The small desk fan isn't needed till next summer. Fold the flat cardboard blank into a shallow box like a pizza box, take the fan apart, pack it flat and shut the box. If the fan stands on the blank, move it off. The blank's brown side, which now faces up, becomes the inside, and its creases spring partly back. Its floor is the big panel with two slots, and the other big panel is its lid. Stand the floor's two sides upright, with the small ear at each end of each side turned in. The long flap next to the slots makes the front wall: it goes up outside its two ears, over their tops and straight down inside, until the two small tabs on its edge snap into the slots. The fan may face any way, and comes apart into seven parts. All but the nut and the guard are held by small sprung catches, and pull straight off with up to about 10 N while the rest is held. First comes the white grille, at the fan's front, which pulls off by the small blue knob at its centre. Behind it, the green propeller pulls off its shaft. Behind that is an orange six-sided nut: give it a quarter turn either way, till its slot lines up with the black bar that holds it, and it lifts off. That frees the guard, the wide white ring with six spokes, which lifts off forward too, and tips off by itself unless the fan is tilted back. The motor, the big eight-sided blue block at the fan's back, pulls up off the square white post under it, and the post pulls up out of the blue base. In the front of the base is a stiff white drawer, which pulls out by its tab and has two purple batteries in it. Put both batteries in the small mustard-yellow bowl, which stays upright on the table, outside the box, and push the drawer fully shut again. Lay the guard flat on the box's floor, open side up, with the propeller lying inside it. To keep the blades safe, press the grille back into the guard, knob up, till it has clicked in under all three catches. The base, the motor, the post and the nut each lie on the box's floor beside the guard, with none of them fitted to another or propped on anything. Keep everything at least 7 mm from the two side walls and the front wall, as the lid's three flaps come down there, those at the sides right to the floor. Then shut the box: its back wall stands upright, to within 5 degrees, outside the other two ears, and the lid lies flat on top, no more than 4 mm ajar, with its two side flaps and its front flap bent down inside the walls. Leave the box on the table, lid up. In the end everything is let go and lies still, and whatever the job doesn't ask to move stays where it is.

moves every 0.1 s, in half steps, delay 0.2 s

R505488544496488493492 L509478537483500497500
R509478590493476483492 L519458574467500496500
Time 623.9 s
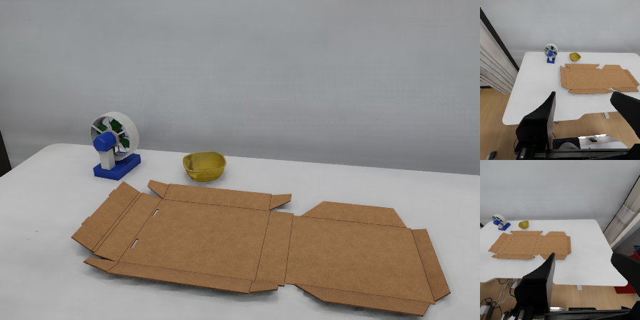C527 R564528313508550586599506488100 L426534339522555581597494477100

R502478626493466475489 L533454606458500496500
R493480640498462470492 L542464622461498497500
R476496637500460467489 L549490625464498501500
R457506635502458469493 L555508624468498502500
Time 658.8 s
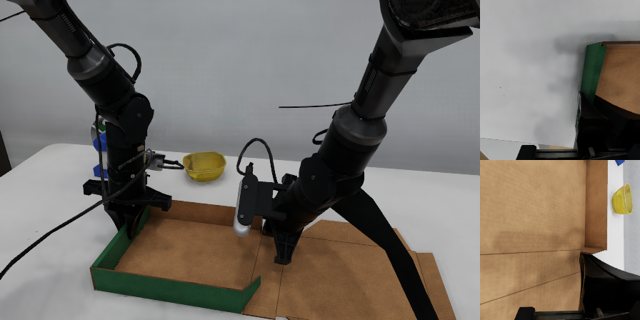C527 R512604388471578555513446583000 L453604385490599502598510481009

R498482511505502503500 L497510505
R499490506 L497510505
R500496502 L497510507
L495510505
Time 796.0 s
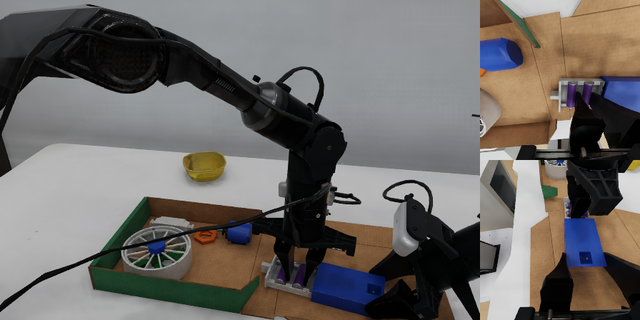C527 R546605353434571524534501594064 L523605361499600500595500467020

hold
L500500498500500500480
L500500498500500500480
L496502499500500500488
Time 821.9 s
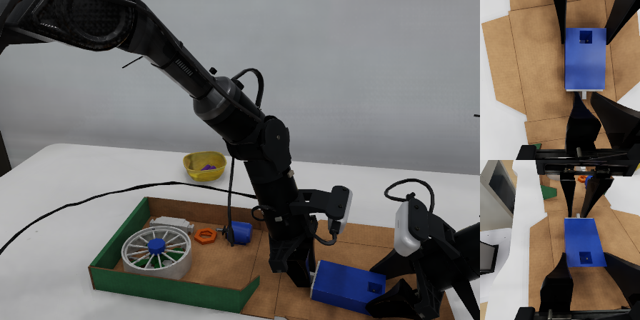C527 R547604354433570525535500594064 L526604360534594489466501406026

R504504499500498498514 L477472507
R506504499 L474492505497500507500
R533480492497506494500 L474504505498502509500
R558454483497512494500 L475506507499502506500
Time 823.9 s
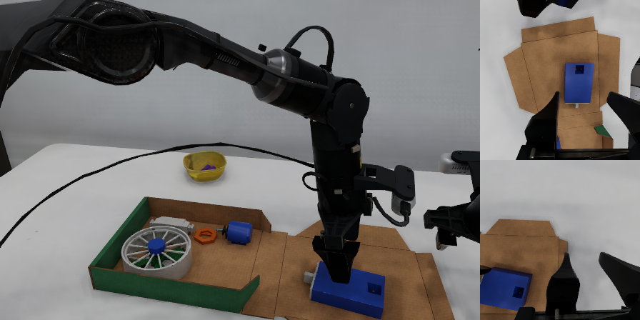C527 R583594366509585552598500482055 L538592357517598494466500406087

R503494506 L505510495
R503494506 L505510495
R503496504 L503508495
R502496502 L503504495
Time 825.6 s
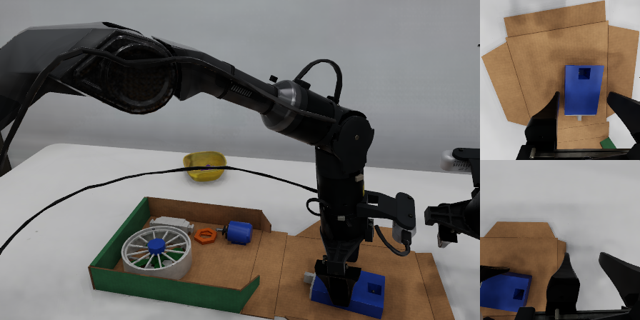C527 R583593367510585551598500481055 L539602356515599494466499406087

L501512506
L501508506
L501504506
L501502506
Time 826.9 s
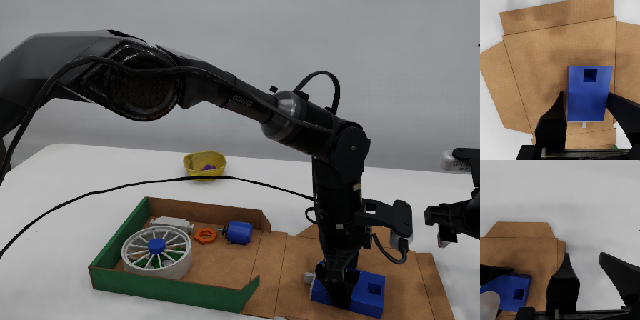C527 R583593367510585551598500481055 L539605357517598494466500406068

L500500500500500500460
L500500500500500500460
hold
hold
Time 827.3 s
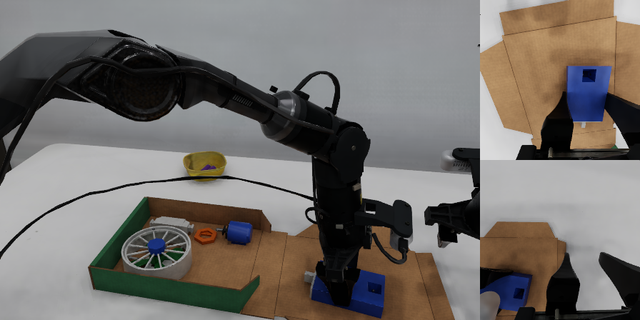C527 R583593367510585551598500481055 L539605357517598494466500406064

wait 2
L498460498
L496420499
L482410503500484500490
L473410507502466500490
L454440513502444498490
L439466520502430498490
L434482527502422498490
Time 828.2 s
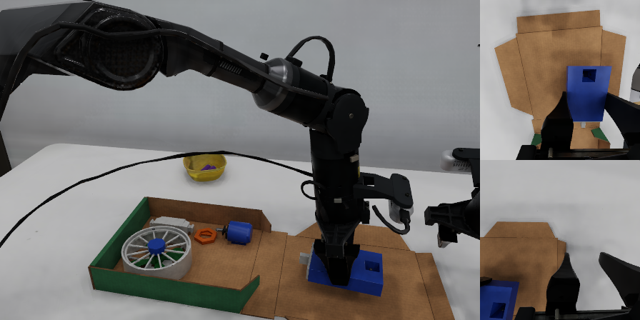C527 R583593367510585551598500481055 L536594356516599494476498403064

L437486531503418495490
L439484532503418495490
L439484532505418495490
L439484530505420495490
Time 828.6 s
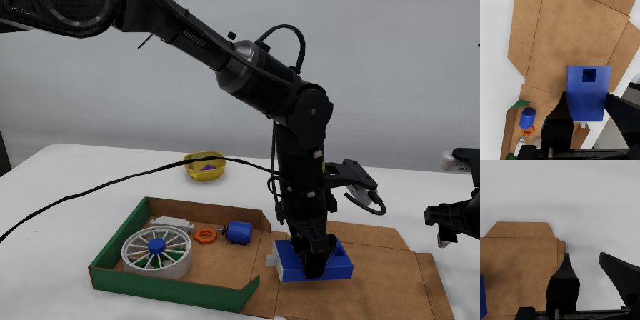C527 R583593367510585551598500481055 L524593358514599500518498402064

L438486528505420495490
L438486528503420493490
L436486529503420493490
L436486529505420495490
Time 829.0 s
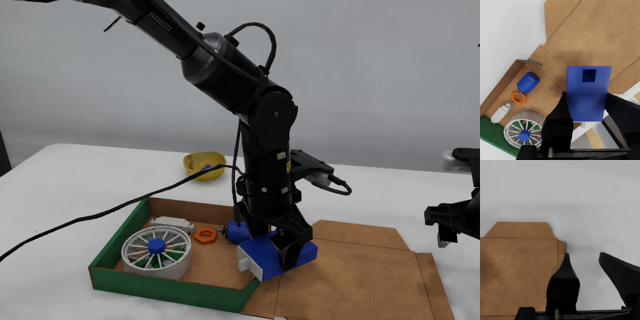C527 R583593367510585551598500481055 L512593361511599508559500419064

L436488529505420495490
L436488527505420495490
L434488527503420495490
L460488522503446495490
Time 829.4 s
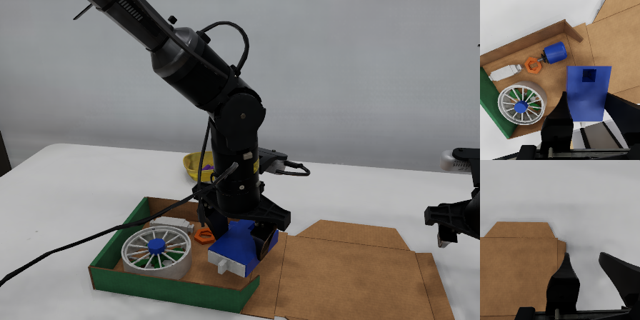C527 R583593367510585551598500481055 L500593364506599513588501453064

L483488516505472495490
L498488511506492497490
L504488507
L504488507
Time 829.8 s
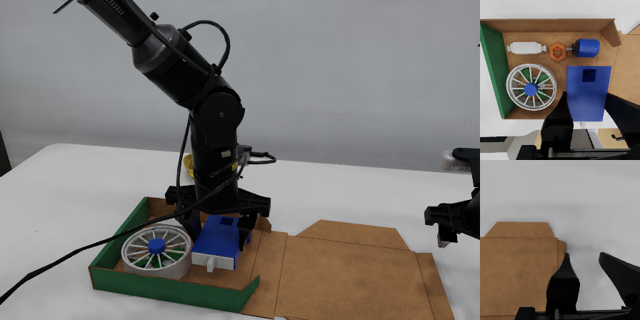C527 R583593367510585551598500481055 L493592367502599515598501481064

L505488505
L505490503
L502494502
hold
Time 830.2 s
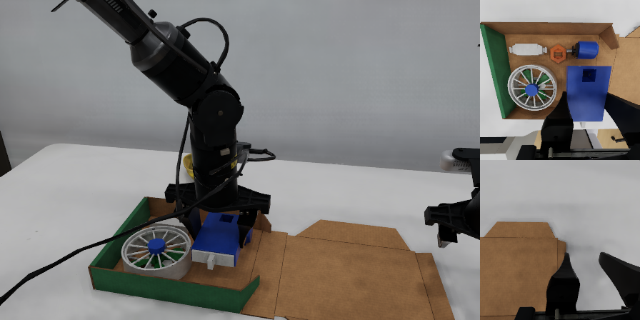C527 R583593367510585551598500481055 L493591367503599516598500481064

hold
hold
L502520500
L502540502
L502552502
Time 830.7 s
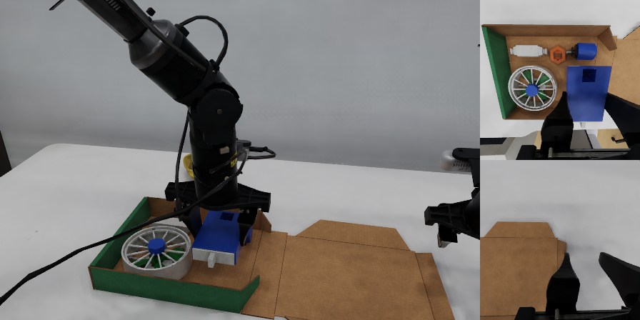C527 R583593367510585551598500481055 L493591368503598517598500481064

L498558500
L496554499
L494548499
L494544499
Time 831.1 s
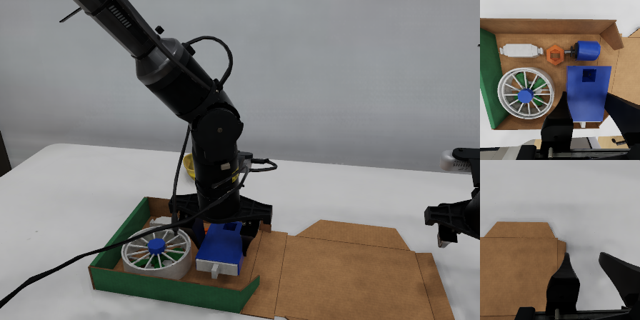C527 R583593367510585551598500481055 L494597368504598518598499481064

L494540499
L494534501
L492532502
L492524502
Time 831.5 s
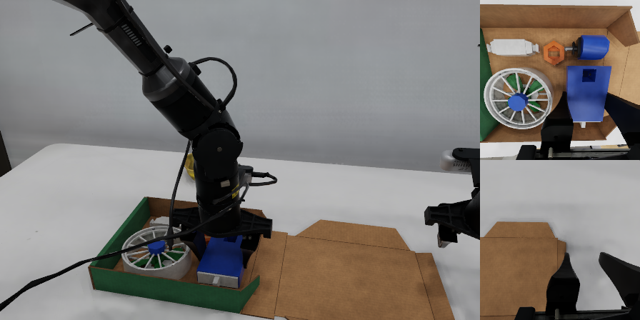C527 R583593367510585551598500481055 L495602368505598518598499480064

L492518502
L492514502
L492512502
L492512502
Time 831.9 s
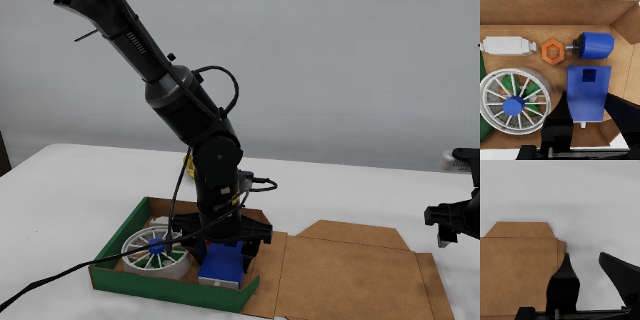C527 R583593367510585551598500481055 L495604368505598518598499480064

L492510502
L496506501
L496504501
L498504500
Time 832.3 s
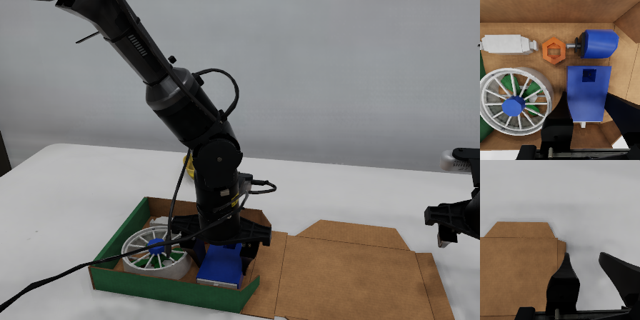C527 R583593367510585551598500481055 L494605367504598517598500480064

L498504500
L498504500
L498504500
L498504500
hold
R485502515495522515500 L500502500
R469504530488544531500 L500500500
R459506539482562542500 L500500500498502500514
R456514533476570545500 L500500500498502500510
R454518527472572542500 L500500500498502500508
R456520527471576538500 L504494499
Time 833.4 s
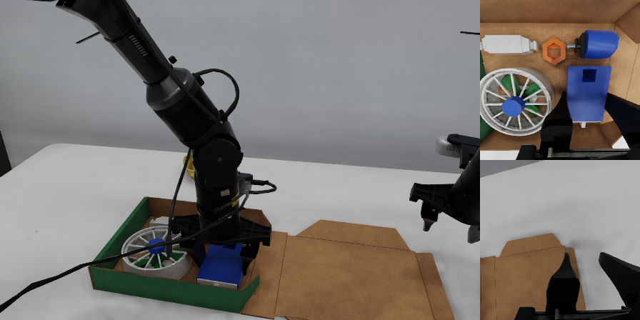C527 R579592373508589546590513459055 L494606368503598517598500480069

R459518528470576532500 L507464496
R460518526469576529500 L506438497
R462518524468576525500 L514424497
R462518524468576523500 L522420496
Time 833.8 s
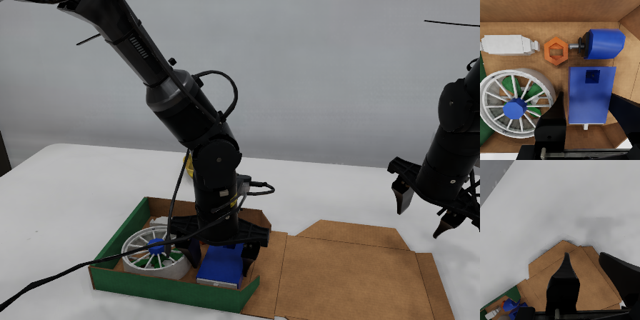C527 R572593380504595531561522424055 L493605368503599516598500480073

R460518522467578521500 L543442490495502493482
R458516523469580518500 L562462484489502486482
R458516523468582514500 L584484480484504479472
R457516521468582512500 L597500475481504477481
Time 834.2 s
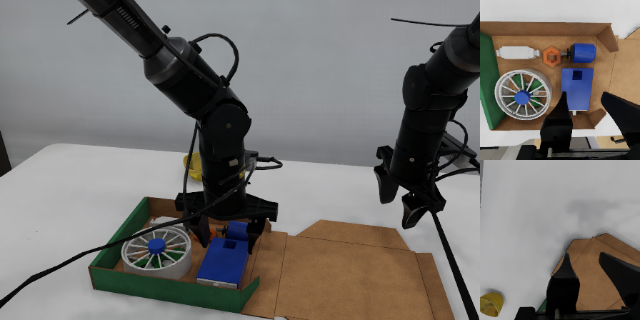C527 R566594387503599516522515404055 L498595368505599515598498481060

R473514507475556507500 L602514472479506478473
R486514492482530503500 L604516471478506480481
R495512487490510502500 L606514471477506478472
R498512488492504502500 L604512469477506478480
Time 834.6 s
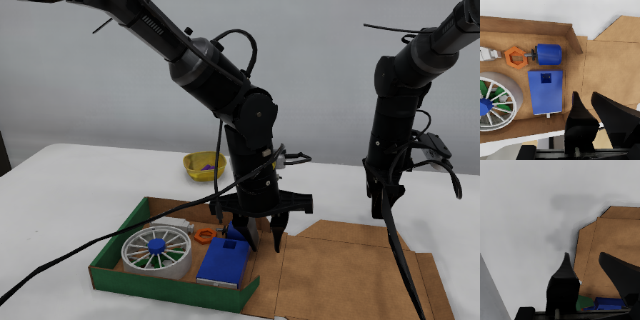C527 R560595392501600504483504402055 L513596367518598506597483481024

R500510488494502501500 L570506474485506485494
R500510488494502501500 L537500481493504493500
R500508490 L513496485
R500508492 L506494489
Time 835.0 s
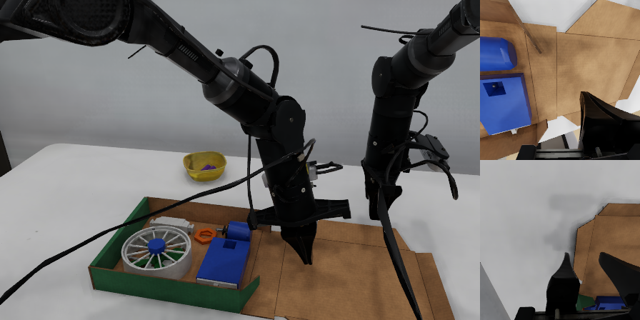C527 R559595392501600502481502402055 L527599364528596496594472482000

R501506494 L504494489
R502502498 L504494491
L504496491
L503496495
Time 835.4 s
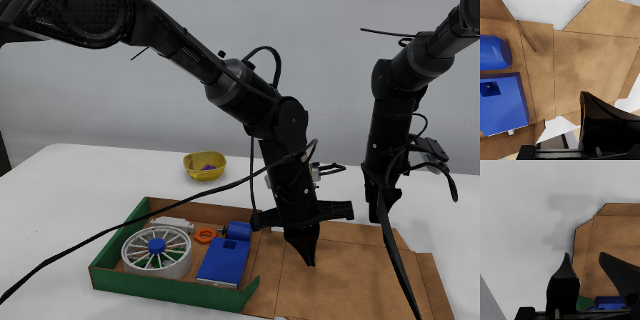C527 R559596391500600500481500402055 L528599363528596495594471482000

L502496498
hold
hold
hold
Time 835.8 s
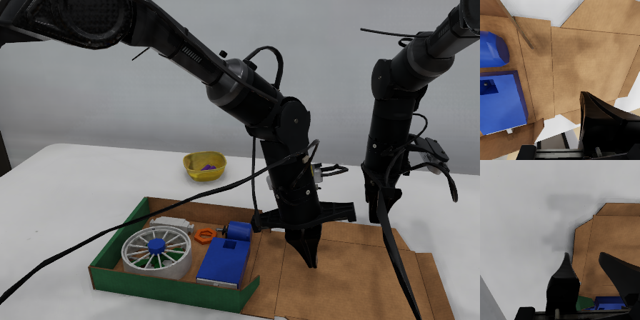C527 R559596391500600500481500402055 L528599362528596494594472481000

L502518502
L502540502
L504544501
L502542502
L503532504
L505526503
R502516500 L498526500500502500500
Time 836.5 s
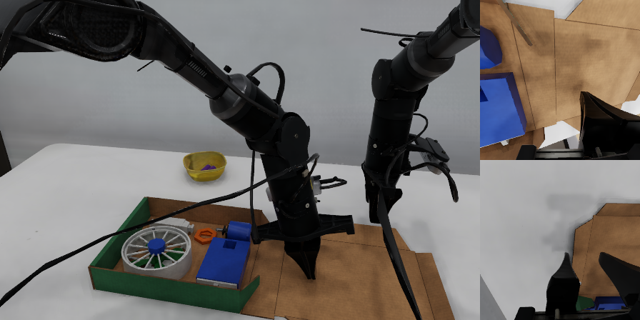C527 R559596391500600500481500402055 L528604362527596494594472482000

R502530500 L491528498498502502500
R502542500 L485528495497502505500
R500548500 L481530496497502507500
R498550502 L476536492498502509500
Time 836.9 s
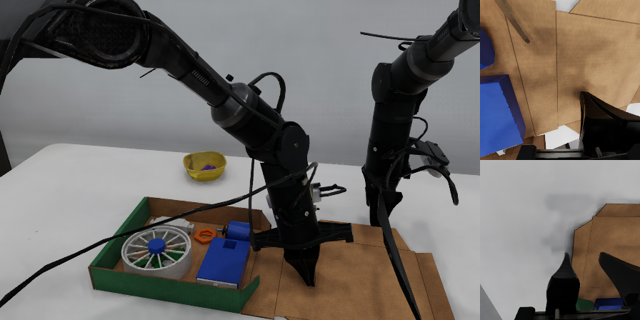C527 R559598390500600499480499402055 L528607361527596493594472481000

R498548502 L471542489496502511500
R499532504 L474540491496502511500
R499518504 L474540491496502511500
R496508491 L474540491496502511500
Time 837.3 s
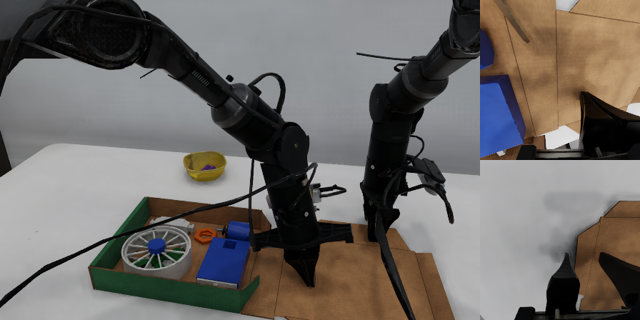C527 R559606390500600498480499402055 L528607361527596493594472481000

R493504477 L474540491496502509500
R492498471 L476540490496502509500
R489486478 L474540493498502509500
R488476480504498499494 L474540491496502511500
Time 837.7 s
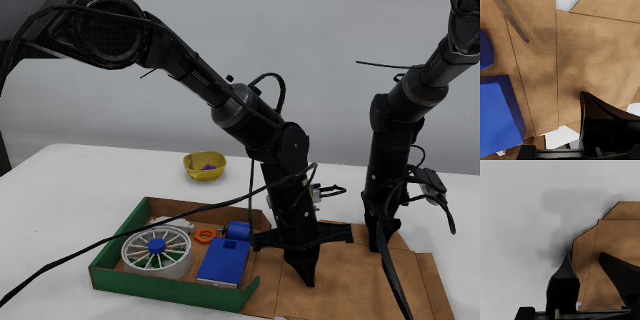C527 R560608386501600497480498402055 L528607361527596493594472481000

R489472478502498500494 L474540491496502511500
R488472470498498500486 L474540491496502511500
R485476464498496498489 L474538493496502509500
R485486456496496499489 L476538492496502509500
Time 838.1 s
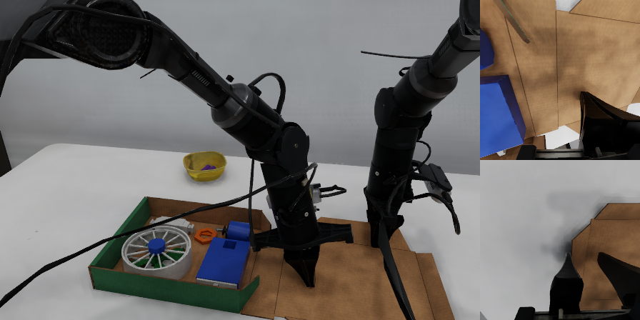C527 R559604385500600502479502402047 L528607361527596493594472481000

R484494450494496499493 L474540493498502509500
R484504448494496499492 L474540493498502509500
R483510446494498499495 L474540493496502509500
R487514456494498499500 L474540491496502511500
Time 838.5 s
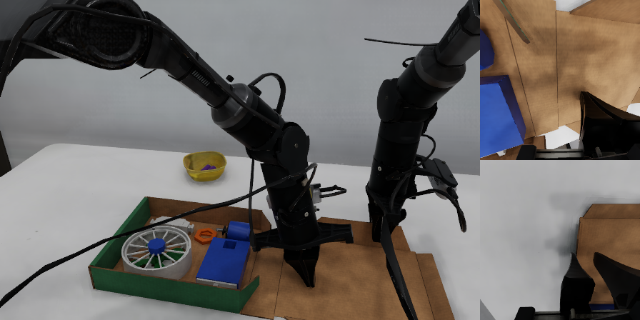C527 R558601381500600503479503402033 L528607361527596493594472481000

R490514467494496499500 L474540491496502511500
R491510475494496499500 L474540491496500511500
R493506483 L476538492496500509500
R493506483 L476538492496502509500
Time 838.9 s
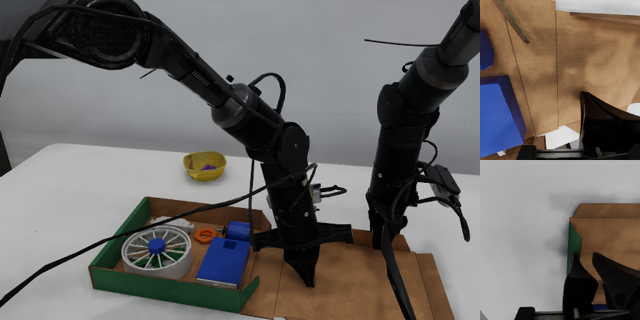C527 R557601377500600502479502402030 L528607361527596493594472480000

R493506483 L476540492496502509500
R493504487 L474540493496500509500
R496502493 L476540492498500509500
R497500496 L474540493498502509500
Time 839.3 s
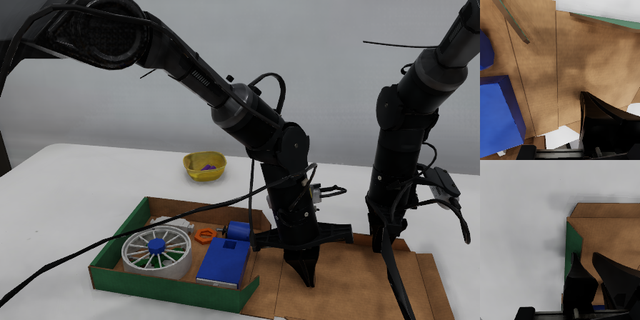C527 R557602376500600501480501402030 L528607361527596493594472480000

L474540491496500511500
L474540491496502511500
R502478512 L474540491496502511500
R505456526 L474540491496502509500
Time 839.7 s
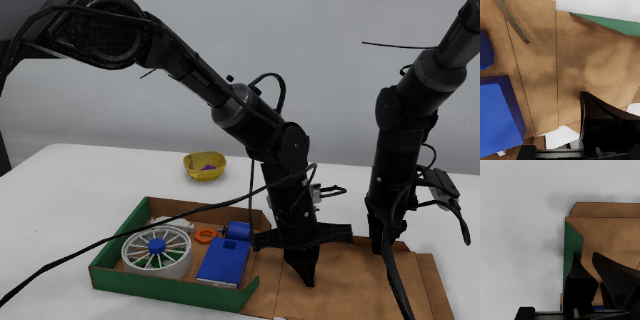C527 R557602375500600500480500402030 L528607361527596493594472480000

R515448526504488501500 L476540492496500509500
R527448525511474504500 L474540493498500509500
R541464512518444509492 L474540491496502511500
R556482495523422512492 L474540491496502511500
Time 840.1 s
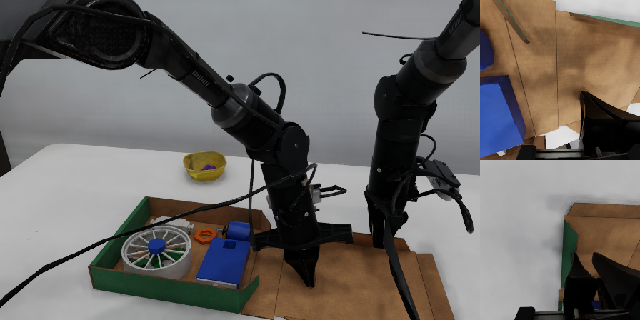C527 R557598375500600498485498401030 L528607361527596493594472480000

R564496485527408513490 L474540491496500511500
R567500487531402514494 L476540492496500509500
R569500487533400514491 L476538492496500509500
R571498486533400512493 L474538491496502509500
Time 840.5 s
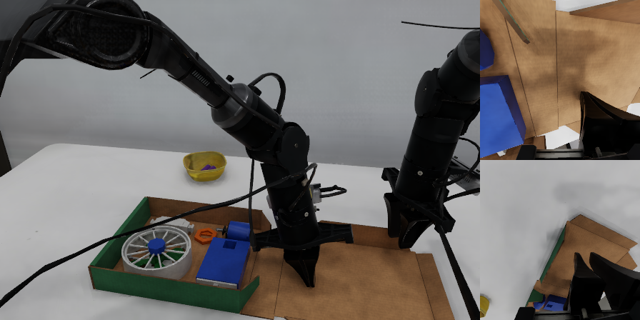C527 R564596370491600501527504404019 L528607361527596493594472480000

R570498484535402512493 L474540493496500511500
R572498484535402512500 L474540491496500511500
R571498480533402510492 L474540491496500509500
R570502474529400511494 L476540492496500509500
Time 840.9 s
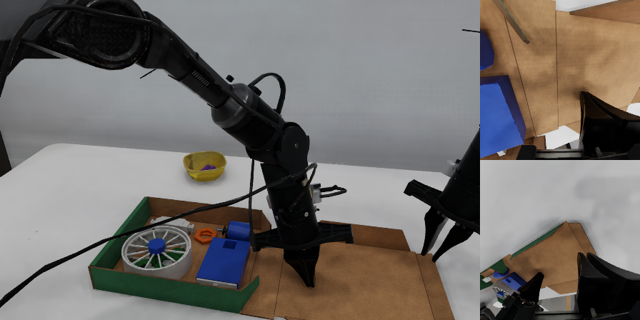C527 R573598364477597506573521435007 L528607361527596493594472480000

R549504482520432506500 L474540493496502511500
R533502500513466504500 L474540491496502511500
R522510518510492498500 L474540493496500509500
R517524523507500496500 L476538492498500509500
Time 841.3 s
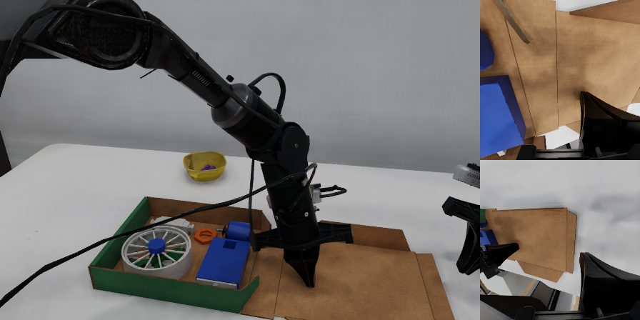C527 R580598358466594503592534479000 L528607361527596493594472480000

R517534523507502496500 L474540493498502509500
R518540527509504494500 L474540491496502511500
R516540528509502494500 L474540491496500511500
R516540528509502494500 L474540491496500511500
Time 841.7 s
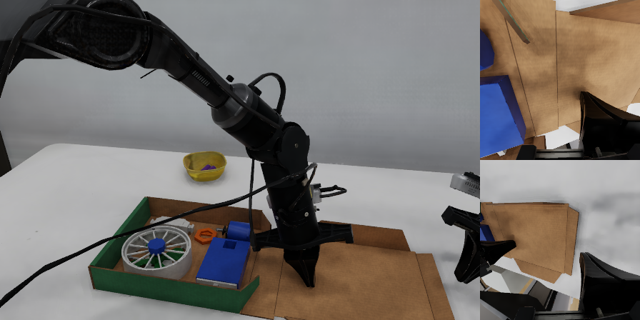C527 R579602357464593502592535481000 L528607361527596493594472480000

R517528525509502494500 L476538490496500509500
R520514527509502494500 L474540491496502509500
R508504529509504494500 L474540491496502509500
R494500530509504494500 L474540491496500511500
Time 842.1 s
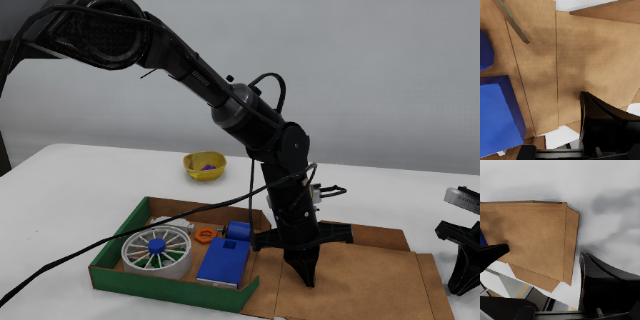C527 R579608357464593502592536482000 L528607361527596493594472480000

R486500531509504494500 L474540491496500511500
R479500529507504495500 L474540491496500511500
R479494527507504495500 L474540491496502509500
R470488524506504497500 L474540491496502509500
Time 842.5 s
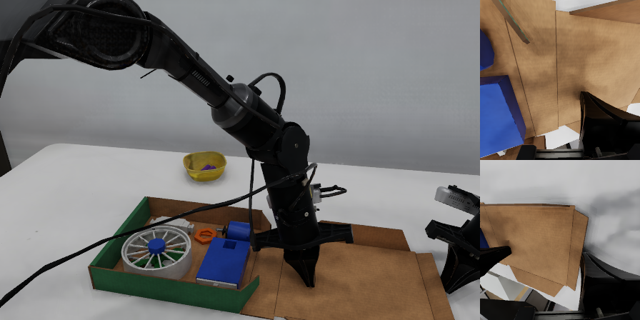C527 R576608359465594503592535482000 L528607361527596493594472480000

R461484522 L474538491496502509500
R461484520 L474540491496500511500
R479488518 L474540491496500511500
R483488516 L474540491496500509500
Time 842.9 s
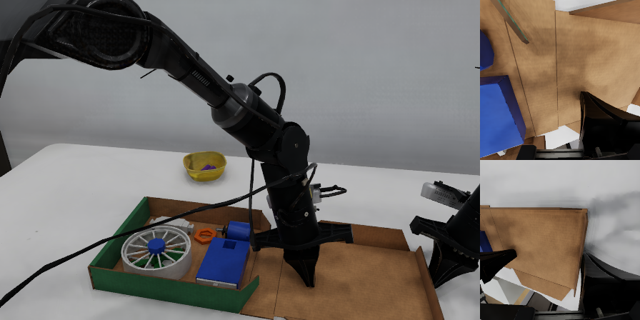C527 R571607361467594505593533482000 L528607361527596493594472480000

R484488513 L476540490496502509500
R484488513 L476540490498502509500
R484488513 L476540490498502509500
R484488513 L476540490498502509500
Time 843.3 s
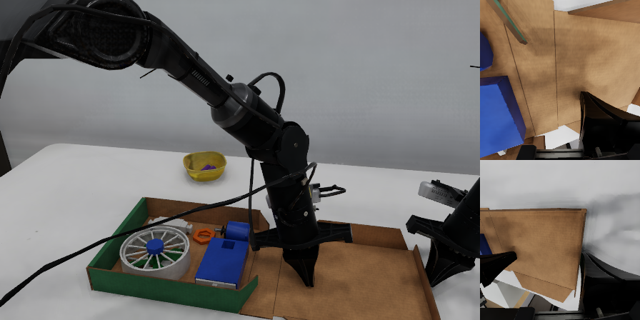C527 R571607362468595505593532481000 L527607361526596492594473481000

R484488513 L476540490498502509500
R484488513 L476540490498502509500
R502482508 L476540490498502509500
R519474502 L476540490498502509500
R520460476 L476540490498502509500
R519454449 L476540490498502509500
R508450415 L476540490498502509500
R499446392 L476540490498502509500
R503472410507484482514 L476540490498502509500
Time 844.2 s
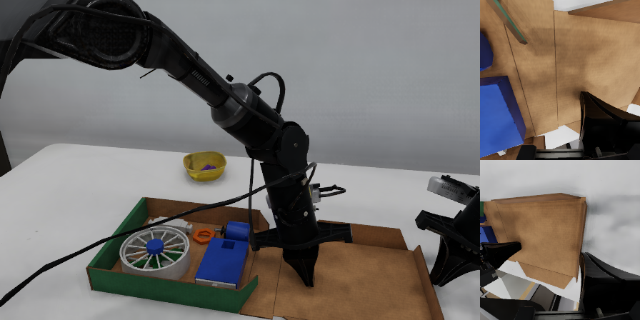C527 R571601355466594504592535481000 L527607361526596492594473481000

R512502438510470469507 L476540490498502509500
R522524467516452456506 L476540490498502509500
R524530479521438451500 L476540490498502509500
R517526493528432454507 L476540490498502509500
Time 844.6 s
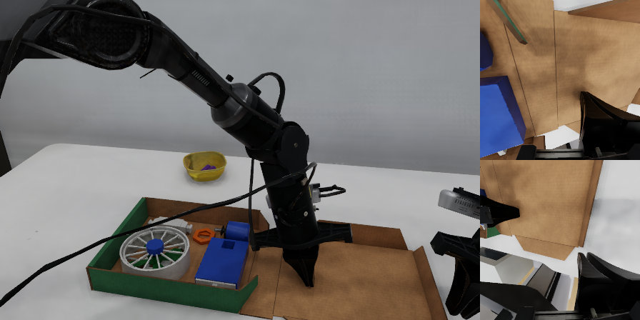C527 R568598337471596500595529490007 L527607361526596492594473481000

R511518504532430457505 L476540490498502509500
R501510516535428462508 L476540490498502509500
R496502523538428466506 L476540490498502509500
R489496527539426470508 L476540490498502509500
